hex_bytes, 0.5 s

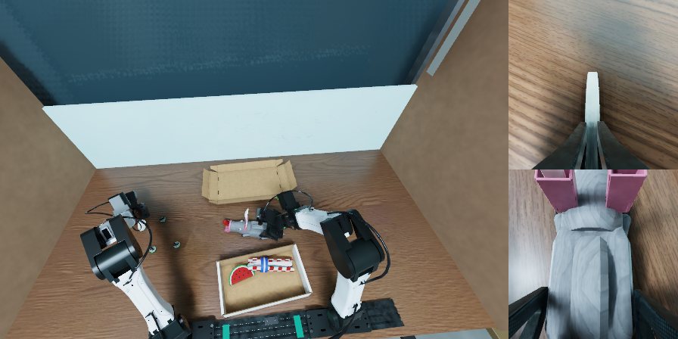R 19 838 385, -66 74 11, 17 1 99, 62. L -547 854 479, -29 76 58, 89 -1 46, 9. Camera 872, -2 76 65, 100 2 0

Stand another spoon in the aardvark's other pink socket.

8017FD800800800800C6A80E8027FE7DA806803FFF
